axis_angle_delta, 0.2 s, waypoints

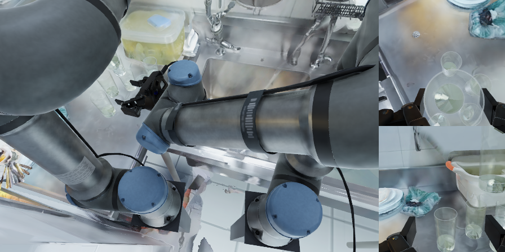R 302 329 230, 29 95 -15, 96 -29 0, 82. L 427 415 336, -38 32 -87, 64 77 1, 67. Camera -105 7 764, 48 14 -86, 15 -99 -7

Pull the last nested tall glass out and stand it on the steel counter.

right position: 0.0 0.0 0.0; gripper: 8.2
left position: 0.3 0.0 -10.1; rotation: -0.15 0.97 -0.19 0.2; gripper: 2.7
